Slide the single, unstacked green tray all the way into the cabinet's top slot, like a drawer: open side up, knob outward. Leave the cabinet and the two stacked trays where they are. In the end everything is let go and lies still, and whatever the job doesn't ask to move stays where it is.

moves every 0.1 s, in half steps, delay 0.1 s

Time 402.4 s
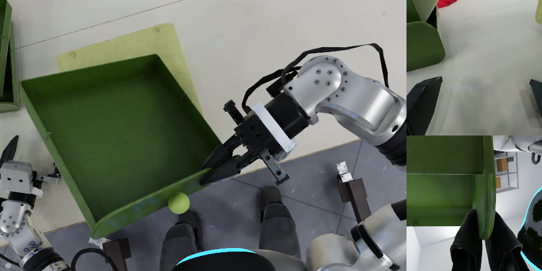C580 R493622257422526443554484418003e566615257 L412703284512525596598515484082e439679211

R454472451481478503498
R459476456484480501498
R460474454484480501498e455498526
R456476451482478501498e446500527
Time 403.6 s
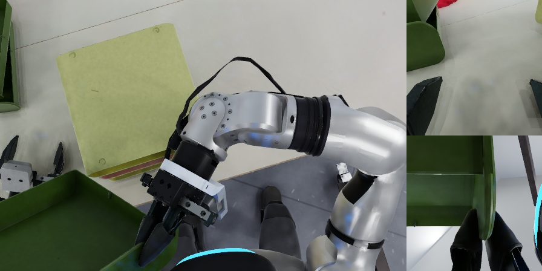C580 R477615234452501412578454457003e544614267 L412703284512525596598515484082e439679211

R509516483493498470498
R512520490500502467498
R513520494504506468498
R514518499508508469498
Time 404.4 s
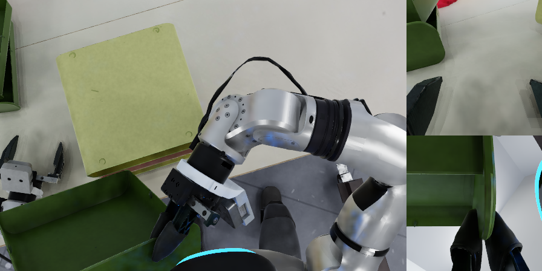C580 R481620235447516417555432452003e548610264 L412703284512525596598515484082e439679211

R526510492509506473498e515488484
R526508492511506472498
R528506491511508474498
R528508491511508474498
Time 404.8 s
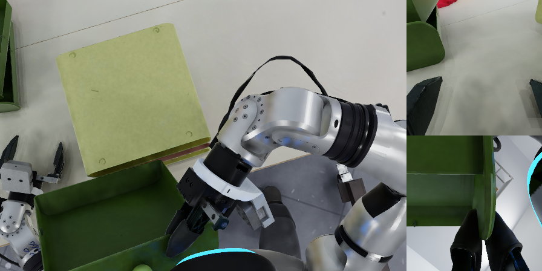C580 R485622236445529422541428445003e551608261 L412703284512525596598515484082e439679211

R528510489511506474498
R519512495508504479498
R515512497508504481498
R515510497507506483498
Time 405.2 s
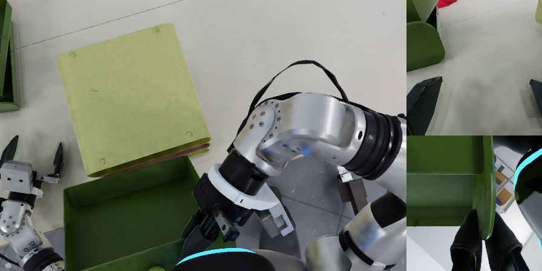C580 R489622235446538425531427440003e553606258 L412703284512525596598515484082e439679211

R517510497507506483498
R517510497507506483498
R516510501505506483498
R516510503505508483498
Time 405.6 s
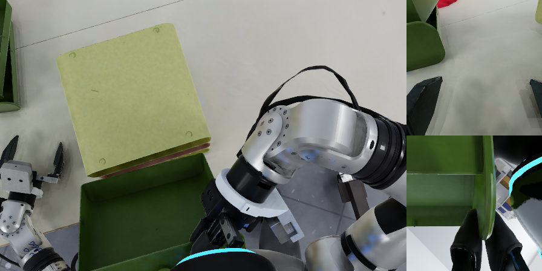C580 R492623234448547429523428435003e554604255 L412703284512525596598515484082e439679211

R509506504502506488498
R505504505499504494498
R501502506
R501502506
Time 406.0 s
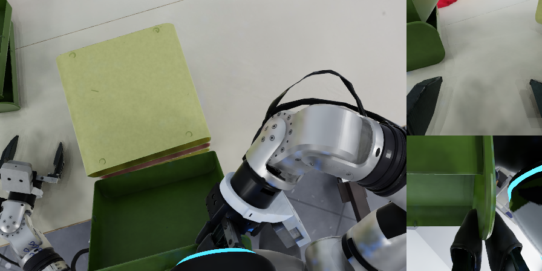C580 R493624234449552431518428433003e554603254 L412703284512525596598515484082e439679211

R501502506
R501502506
R501502504
R501500504
hold
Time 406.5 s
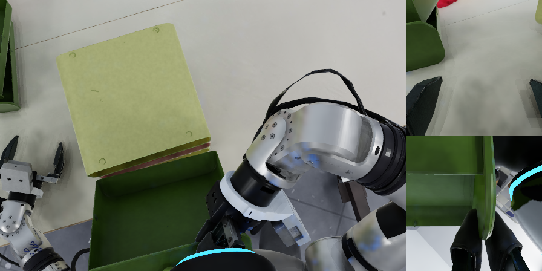C580 R493625234449552431517428433003e554603254 L412703284512525596598515484082e439679211

hold
hold
hold
R497502504
R497502508504500501498
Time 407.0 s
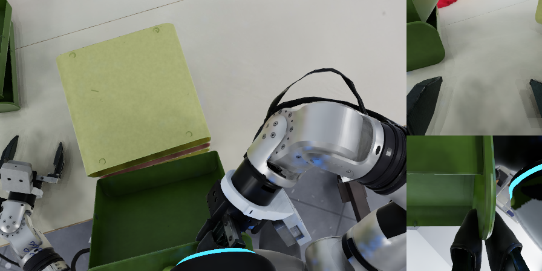C580 R493624235449551431517427433003e554603254 L412703284512525596598515484082e439679211

R495504507
R495504507506500501498
R493504503
R491504503506500501498
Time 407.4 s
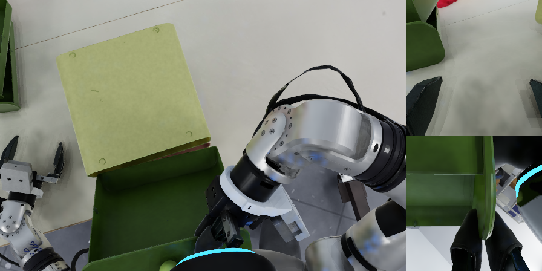C580 R493625236448553432516428432003e554603254 L412703284512525596598515484082e439679211

R492504501
R490504500506500503498
R488506500506498503498
R488506500508498503498
R490508500508498501498
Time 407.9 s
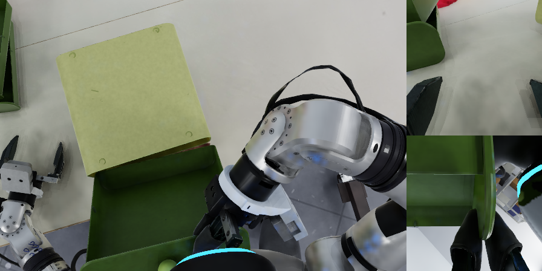C580 R493625236448552432517429432003e554603255 L412703284512525596598515484082e439679211

R489510502510496502498
R491512504510496502498
R495514505512494502498
R497516508512494500498
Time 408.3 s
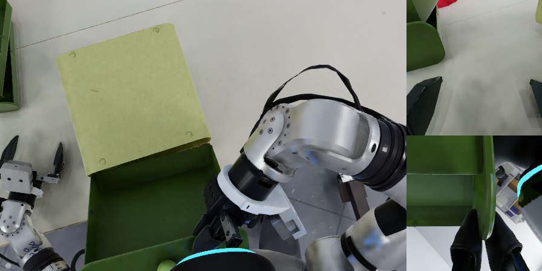C580 R492625237448552432519430431003e553603255 L412703284512525596598515484082e439679211

R501518508512494500498
R501514504508496499498
R500508500506496499498e497494493
Re497492491
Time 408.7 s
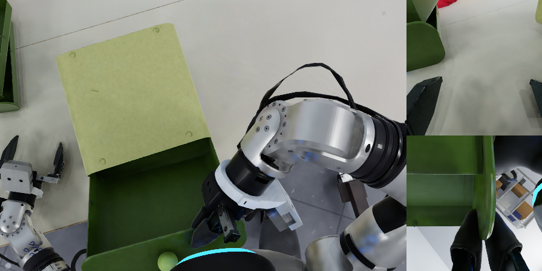C580 R492628238449556434520434428003e553604256 L412703284512525596598515484082e439679211

hold
hold
hold
hold
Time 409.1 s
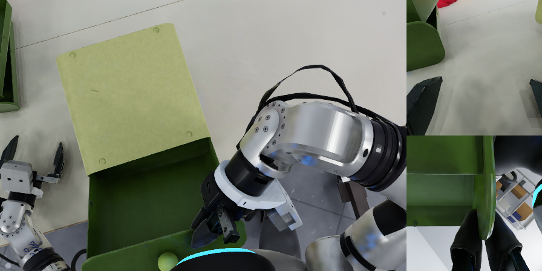C580 R492628238450557435520434427003e553603255 L412703284512525596598515484082e439679211

hold
R500502500502498500498
R500504502504496501498
R502508502508496503498
R504510503508496503498
R504512503509496504498
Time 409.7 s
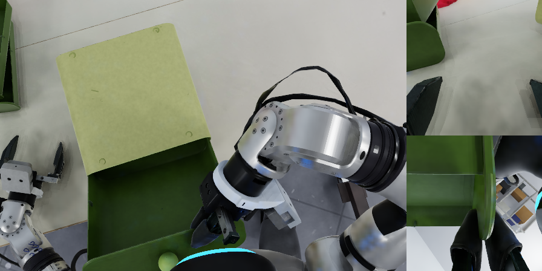C580 R492629238451558435522437426003e553603255 L412703284512525596598515484082e439679211

R503512505509498504498
R503514505511500504498
R504516503511500504498
R502512500508500503498
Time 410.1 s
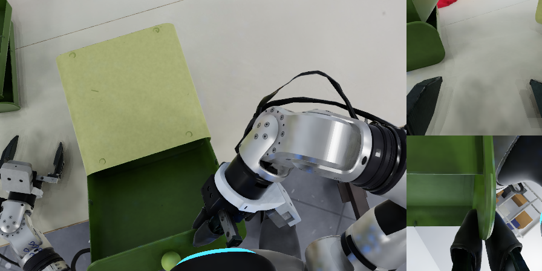C580 R493631239451561438525442423003e554604255 L412703284512525596598515484082e439679211

R502512500508500503498
R502514502509500504498
R502510500506500503498
R500510500506500503498
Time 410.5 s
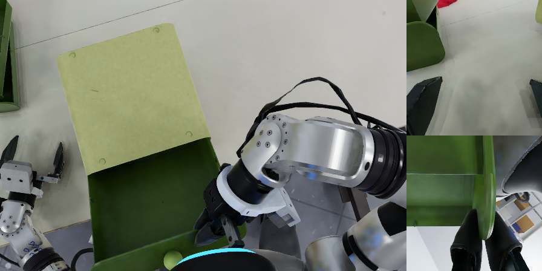C580 R493634239450564441526447420003e555604255 L412703284512525596598515484082e439679211

R500512500508502503498
R500508500506502503498
hold
hold
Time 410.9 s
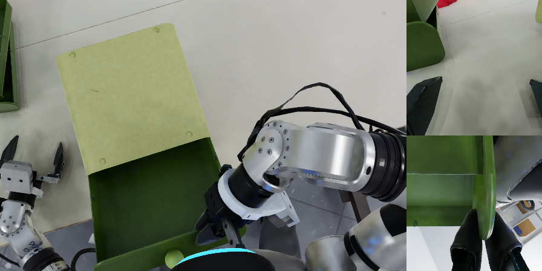C580 R493636239450566444527450417003e556605255 L412703284512525596598515484082e439679211

hold
hold
hold
hold
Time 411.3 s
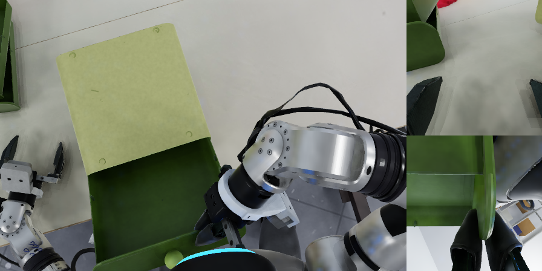C580 R493635239449566444527450417003e556605255 L412703284512525596598515484082e439679211

hold
hold
R500506500506500503498
R502512500509500504498
R502518500511500504498
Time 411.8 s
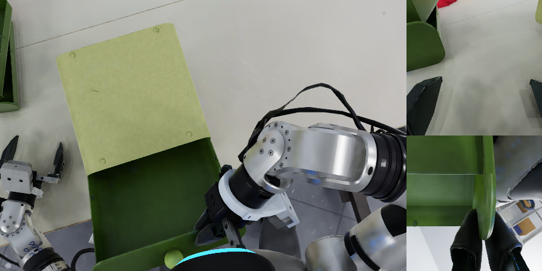C580 R493636239448566445527452417003e557605254 L412703284512525596598515484082e439679211

R500520500514500503498
R498522502514500503498
R497522504513500504498
R499524506515500505498
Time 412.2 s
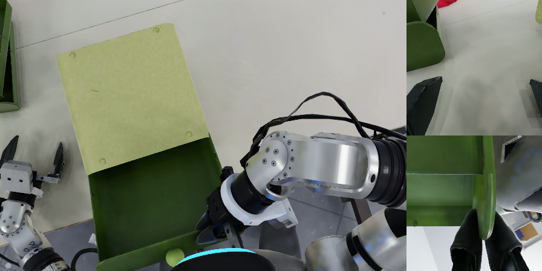C580 R493639239447569451528459413003e559605254 L412703284512525596598515484082e439679211

R499526508515500505498
R498530512520500504498
R495530515520500504498
R494532519521500506498
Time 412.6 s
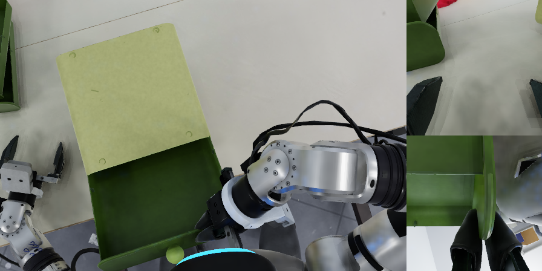C580 R493643240445571456529467410003e560606254 L412703284512525596598515484082e439679211

R494534523521500506498
R493538529525500507498
R490540533525498507498
R489540541525498507498
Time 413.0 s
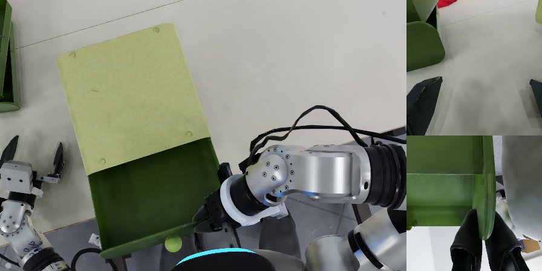C580 R492648243442573464529478407003e561608255 L412703284512525596598515484082e439679211

R487540547525500507498
R484540554525500507498
R484538556526498505498
R483532560522498504498
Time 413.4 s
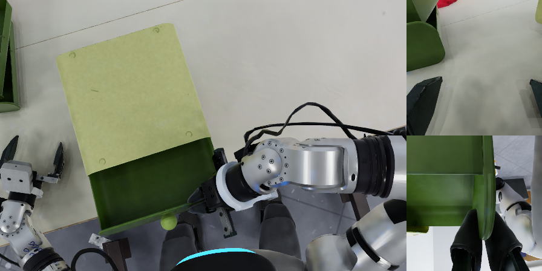C580 R489655251439575474530491405003e560611258 L412703284512525596598515484082e439679211

R483526560518498503498e487524528
R487518548512500502498e490520523
R492510533510498500498
R499506516507498497514
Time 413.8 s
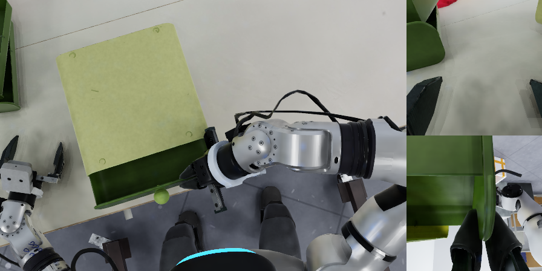C580 R486658259437575479530499405003e558614262 L412703284512525596598515484082e439679211

R500506510504498499514
R505480507502500498511
R509452508
R513434506
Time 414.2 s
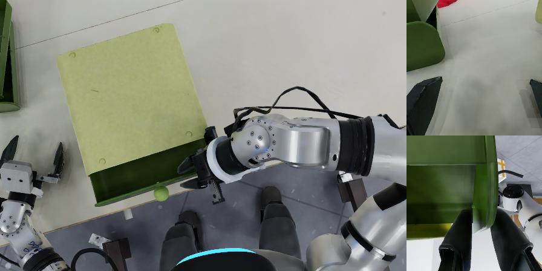C580 R486657261437575480531500405015e558614262 L412703284512525596598515484082e439679211

R514432503
R513464486500516498496
R513492474500534498500
R513516460498544498494
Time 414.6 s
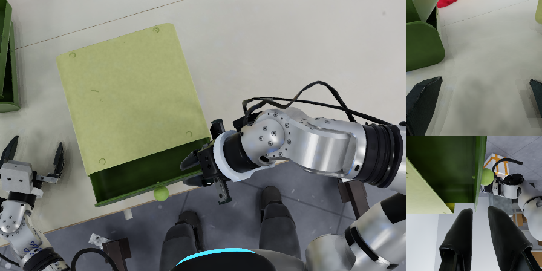C580 R488647261436575482528501404015e559610258 L412703284512525596598515484082e439679211

R514524456497544495500
R505542470495546495500
R497558485495548495500
R486570501494548497492
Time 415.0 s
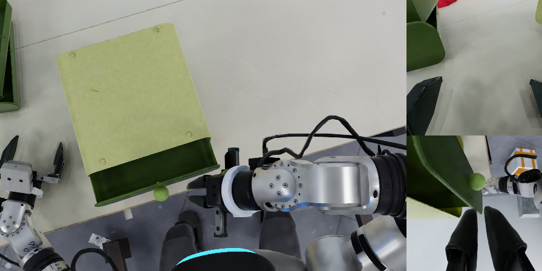C580 R489650255433575502498502400008e562608254 L412703284512525596598515484082e439679211

R482576507496548497492e453508546
R482552531498532498500e463518546
R484522544500516500500
R485496550506504501500
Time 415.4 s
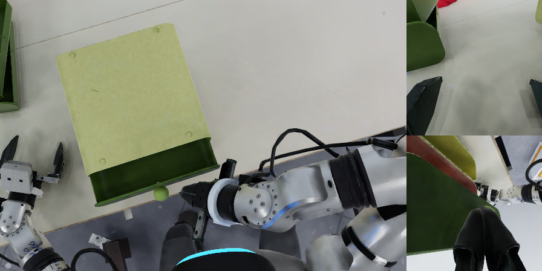C580 R486661257437577515475498403000e556609260 L412703284512525596598515484082e439679211

R488498545506498499500
R491504537
R494504533
R495504528
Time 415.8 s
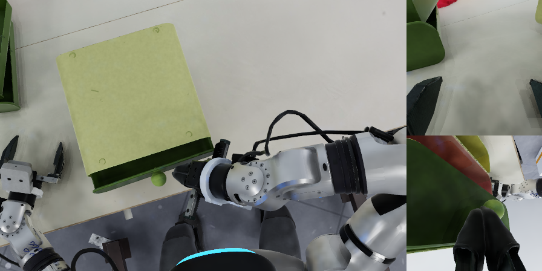C580 R484660264437576517473499404000e555611261 L412703284512525596598515484082e439679211

R496504524
R496504522
R499504516
R499504514
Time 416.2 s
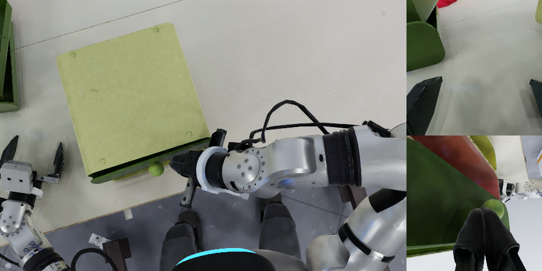C580 R483660267437576517473499404000e555611262 L412703284512525596598515484082e439679211

R499504516
R497504516
R500504512
R501504506
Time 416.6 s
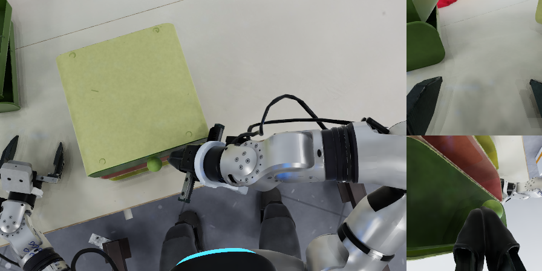C580 R482660269436576515474498403000e554611263 L412703284512525596598515484082e439679211

R501504506
R501504506
R501504506
R501502504
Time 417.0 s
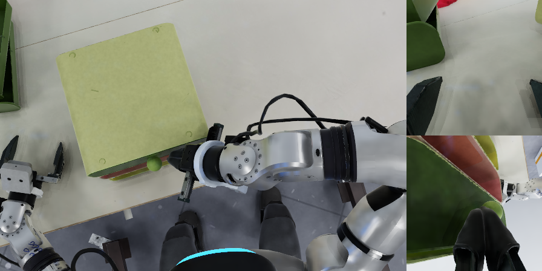C580 R482661269437576515475498403000e554612263 L412703284512525596598515484082e439679211

R502500502
hold
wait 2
R505500485
R510500469
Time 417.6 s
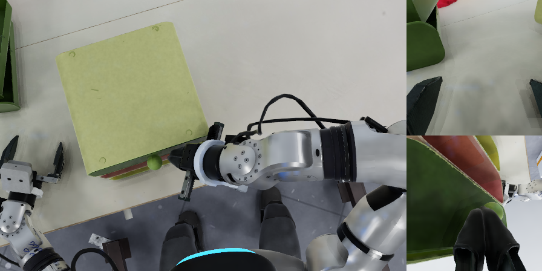C580 R482661270437576517475500403000e554611262 L412703284512525596598515484082e439679211

R528480448498500502514
R545460433496498501510
R561460454496502501531
R569478476492502497524
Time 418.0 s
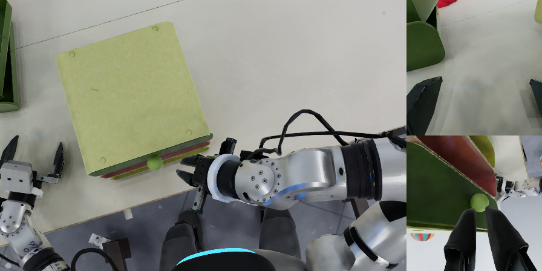C580 R488655264436574520473503404014e560610258 L412703284512525596598515484082e439679211

R548494491492502497515
R542496493495500495526
R540492495494502497525
R545488500494504497515
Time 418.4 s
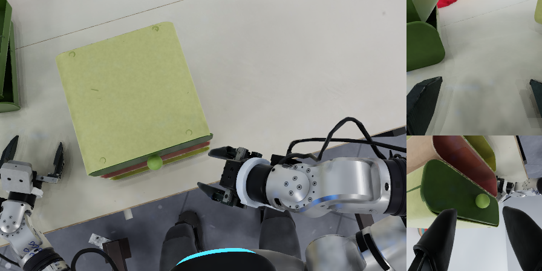C580 R496653264437575522470503405042e568612252 L412703284512525596598515484082e439679211

R527494497494502497500
R523498496494500497525
R521496496494500499525
R523494498496500501515
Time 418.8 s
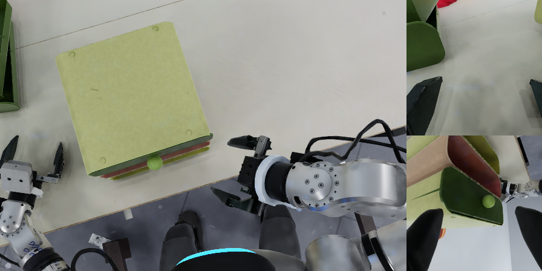C580 R502651265439575523467503405066e572614248 L412703284512525596598515484082e439679211

R516496499
R516496499498500500500
R514496499
R516496499496502499500
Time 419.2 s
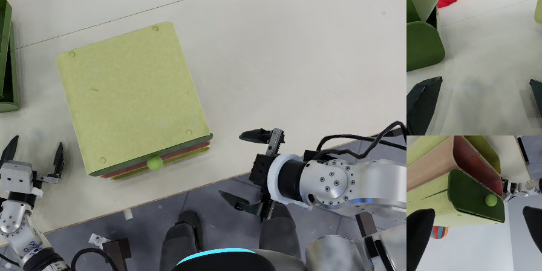C580 R506649265438575524466502406081e575616245 L412703284512525596598515484082e439679211

R512498500
R508500499
R503500496
R501502496
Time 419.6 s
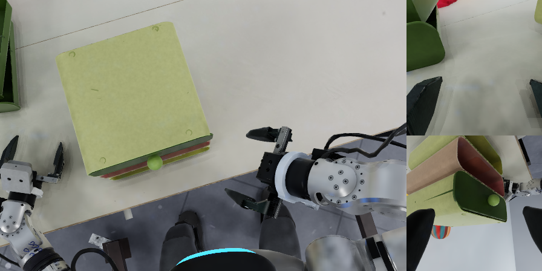C580 R508649266439575524465501406081e576617244 L412703284512525596598515484082e439679211

R499502496
R499502496
R499502496
R499502496
hold
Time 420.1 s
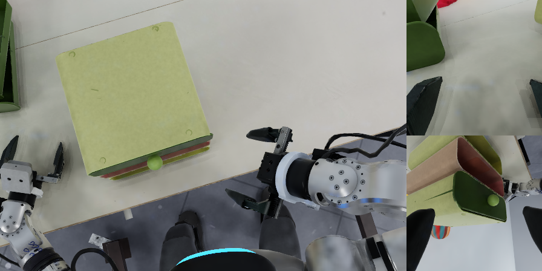C580 R508649266439575524465501406081e576617244 L412703284512525596598515484082e439679211

hold
hold
hold
hold
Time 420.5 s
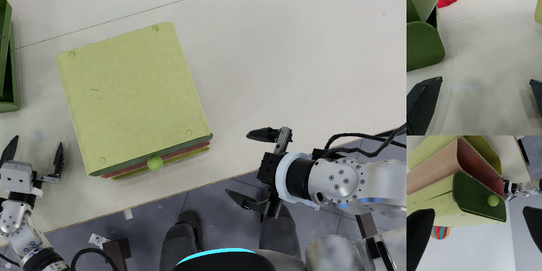C580 R508649266439575523465501406081e576617244 L412703284512525596598515484082e439679211

hold
hold
hold
hold
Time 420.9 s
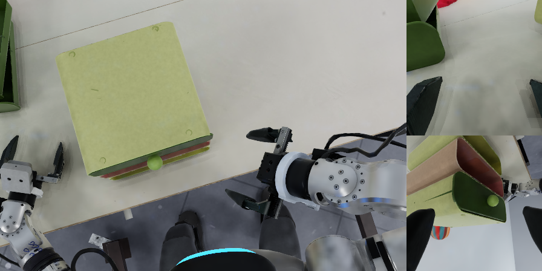C580 R508649266439576523465501406081e576617244 L412703284512525596598515484082e439679211

hold
hold
hold
hold
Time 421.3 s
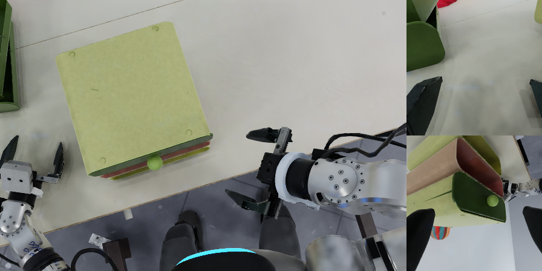C580 R508649266439576523465501406081e576617244 L412703284512525596598515484082e439679211

done
